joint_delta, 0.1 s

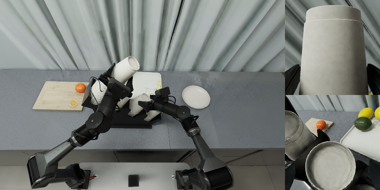R joints 15 79 -64 70 38 -50, 333 -61 225, 55 75 -36, 63 -66 -41, 91. L joints -58 81 -92 82 39 -31, 329 47 433, 96 -26 11, -13 -73 -67, 81. Camera -82 -27 883, 56 -2 -83, 1 -100 3

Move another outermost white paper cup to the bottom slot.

R406456448493583541501 L487524449478517535493
